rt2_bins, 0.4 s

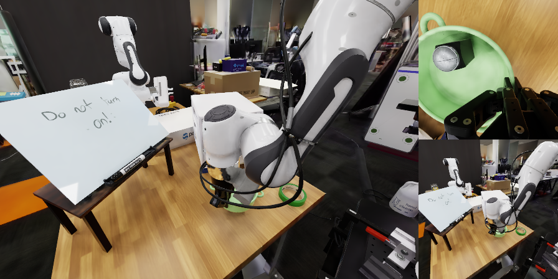R 506 155 70, 3 -14 -99, -16 98 -14, 8. Camera 272 450 532, 62 -60 -50, -70 -71 -2

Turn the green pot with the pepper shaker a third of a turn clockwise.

0 128 127 128 128 128 128 255
